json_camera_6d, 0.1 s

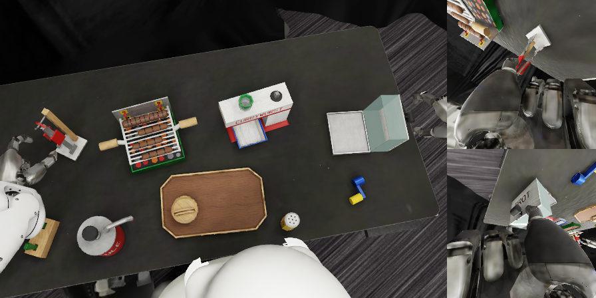R 498 -82 1011, -18 5 98, 2 100 -5, 58, tips -48 -68 203, -46 -138 202, -17 -80 100, 3 -81 93, 21 -87 83. L -451 4 989, 30 -31 90, -88 -45 14, 58, tips -41 70 200, -41 141 201, -12 80 100, 8 81 93, 26 87 83. Camera 1070, 0 -30 -95
{"right": {"position": [0.498, -0.082, 1.011], "rotation": [0.983, -0.009, 0.184, 0.018, 0.999, -0.046], "gripper": 0.058, "thumb": [-0.048, -0.068, 0.203], "index": [-0.046, -0.138, 0.202], "middle": [-0.017, -0.080, 0.100], "ring": [0.003, -0.081, 0.093], "little": [0.021, -0.087, 0.083]}, "left": {"position": [-0.451, 0.004, 0.989], "rotation": [-0.360, 0.838, 0.411, -0.884, -0.447, 0.137], "gripper": 0.058, "thumb": [-0.041, 0.070, 0.200], "index": [-0.041, 0.141, 0.201], "middle": [-0.012, 0.080, 0.100], "ring": [0.008, 0.081, 0.093], "little": [0.026, 0.087, 0.083]}}

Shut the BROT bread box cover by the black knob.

{"right": {"position": [0.495, -0.082, 1.017], "rotation": [0.982, -0.010, 0.187, 0.019, 0.999, -0.046], "gripper": 0.057, "thumb": [-0.049, -0.067, 0.203], "index": [-0.046, -0.138, 0.202], "middle": [-0.017, -0.080, 0.100], "ring": [0.003, -0.081, 0.093], "little": [0.021, -0.087, 0.083]}, "left": {"position": [-0.451, 0.004, 0.989], "rotation": [-0.362, 0.836, 0.412, -0.883, -0.449, 0.137], "gripper": 0.057, "thumb": [-0.041, 0.070, 0.201], "index": [-0.041, 0.141, 0.201], "middle": [-0.012, 0.080, 0.100], "ring": [0.008, 0.081, 0.093], "little": [0.026, 0.087, 0.083]}}
